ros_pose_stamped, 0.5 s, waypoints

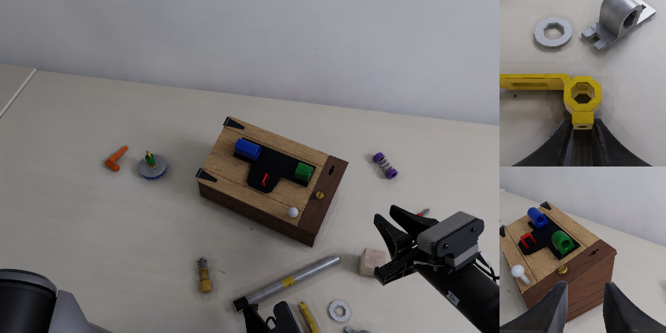R 335 -217 175, 75 62 -24, 64 -77 0, 25. L 156 -111 12, 40 -57 -72, -83 -56 -2, 14. Camera 9 -63 697, 59 12 -80, 20 -98 0
right_pose: {position: {x: 0.3352, y: -0.2168, z: 0.1746}, orientation: {x: -0.741, y: -0.267, z: -0.580, w: 0.210}}
right_gripper: {position: 0.0251}
left_pose: {position: {x: 0.1561, y: -0.1115, z: 0.0122}, orientation: {x: 0.817, y: -0.436, z: 0.336, w: 0.170}}
left_gripper: {position: 0.0137}

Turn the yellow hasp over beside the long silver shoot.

right_pose: {position: {x: 0.3351, y: -0.2167, z: 0.1746}, orientation: {x: -0.741, y: -0.267, z: -0.579, w: 0.209}}
right_gripper: {position: 0.0244}
left_pose: {position: {x: 0.1588, y: -0.1153, z: 0.0150}, orientation: {x: 0.817, y: -0.434, z: 0.339, w: 0.174}}
left_gripper: {position: 0.0000}
